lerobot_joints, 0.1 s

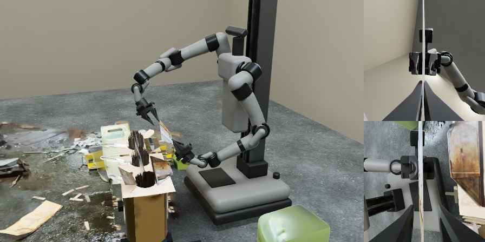R joints -67 14 -62 -64 30 55 -81, 447 19 217, -46 50 -74, 77 -20 -61, 29. L joints 29 23 -18 -97 91 -4 -76, 381 93 130, 65 -23 73, -71 18 68, 2. Camera 925 1694 854, -33 -88 -34, -94 35 0
{"right_j1.pos": -66.9, "right_j2.pos": 13.8, "right_j3.pos": -62.4, "right_j4.pos": -63.9, "right_j5.pos": 30.3, "right_j6.pos": 54.9, "right_j7.pos": -81.3, "right_grip.pos": 32, "left_j1.pos": 28.6, "left_j2.pos": 23.2, "left_j3.pos": -18.2, "left_j4.pos": -96.9, "left_j5.pos": 91.0, "left_j6.pos": -4.2, "left_j7.pos": -76.4, "left_grip.pos": 2}

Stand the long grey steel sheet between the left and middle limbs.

{"right_j1.pos": -67.7, "right_j2.pos": 12.7, "right_j3.pos": -61.9, "right_j4.pos": -62.9, "right_j5.pos": 30.6, "right_j6.pos": 55.9, "right_j7.pos": -82.3, "right_grip.pos": 33, "left_j1.pos": 28.3, "left_j2.pos": 22.7, "left_j3.pos": -18.6, "left_j4.pos": -96.5, "left_j5.pos": 90.0, "left_j6.pos": -4.3, "left_j7.pos": -77.6, "left_grip.pos": 0}
